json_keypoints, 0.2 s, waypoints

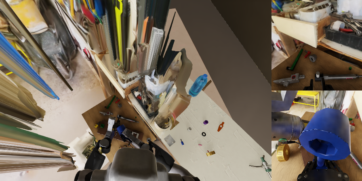R 310 117 12, 51 70 -51, 81 -59 0, 19. L 412 172 12, 85 -14 -50, -20 -98 -6, 24. Camera 37 12 1202, 47 2 -88, 5 -100 1
{"right": {"points": [248.8, 33.8, 73.4, 293.7, 128.8, 12.1, 325.4, 105.6, 12.1]}, "left": {"points": [309.1, 188.8, 71.5, 407.3, 150.3, 10.4, 416.0, 193.0, 12.9]}}

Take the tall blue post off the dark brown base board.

{"right": {"points": [252.3, 46.3, 72.1, 313.3, 130.8, 11.8, 328.3, 117.5, 11.8]}, "left": {"points": [309.3, 188.8, 72.2, 407.6, 150.6, 11.2, 416.1, 192.6, 13.6]}}
